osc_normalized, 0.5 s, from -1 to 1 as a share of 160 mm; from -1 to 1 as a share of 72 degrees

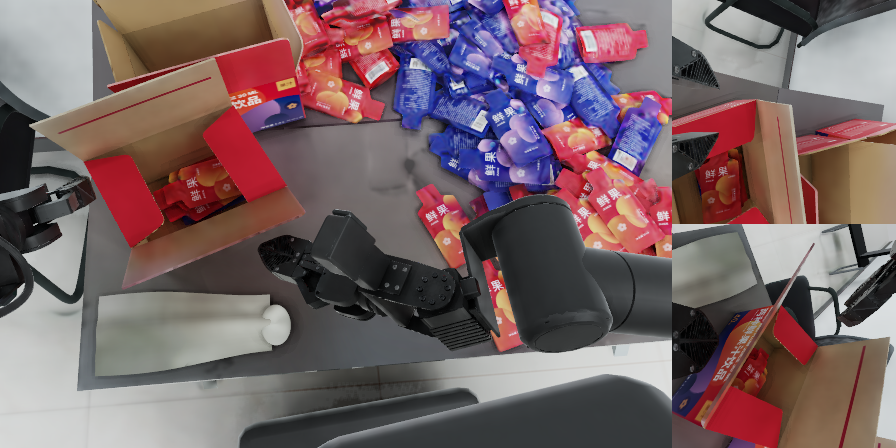R 331 103 190, 44 71 -55, 84 -54 -2, 0. L 421 339 231, 57 0 -82, 8 -99 6, 42. Camera 150 49 833, 30 -4 -95, -13 -99 0

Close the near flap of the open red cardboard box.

[0.594, 0.158, 0.177, -0.066, 0.039, -0.002, 1.00, -0.187, 0.273, 0.091, 0.030, -0.006, -0.007, 0.22]
